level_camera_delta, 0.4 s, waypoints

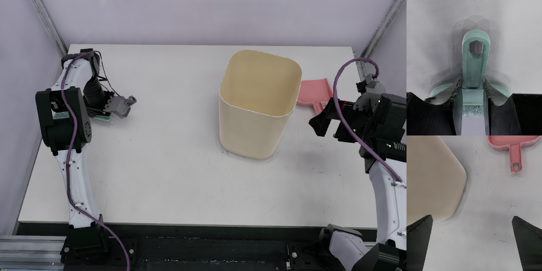R 333 753 474, -20 53 82, 95 30 4, 96. L -379 933 630, 1 100 -4, -26 -4 -97, 25. Camera 956, -1 87 50, 100 1 0

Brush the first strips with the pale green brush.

R500500500 L503389472502488474475
